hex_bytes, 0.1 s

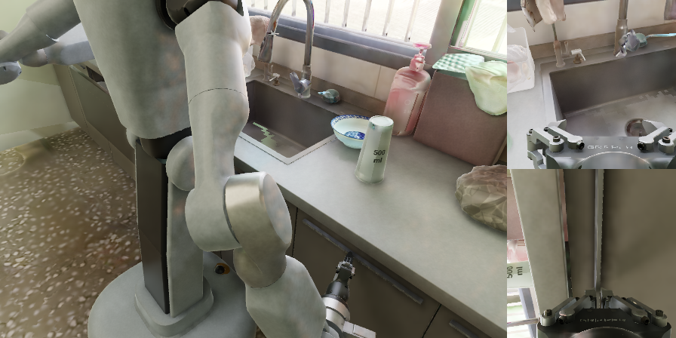R 241 676 560, 43 16 89, -13 99 -12, 7. L -210 458 1232, 75 56 35, 41 2 -91, 102. Camera 596, 0 59 81, 100 0 0

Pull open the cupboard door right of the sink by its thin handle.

7E37FC7D1802847807FFF800800800800800800000
